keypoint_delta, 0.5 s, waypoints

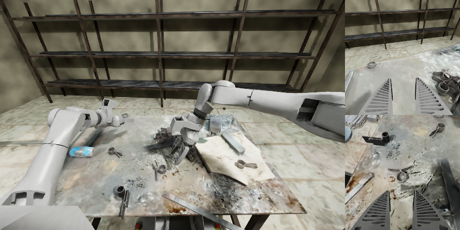R 8 512 471, -41 90 -11, -25 1 97, 61. L -271 445 705, 26 53 81, 95 0 -31, 60. Base. Camera 589, 0 51 86, 100 1 0

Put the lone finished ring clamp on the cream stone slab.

R474507496513501488494500492 L500500500504500499496500501 B500500500
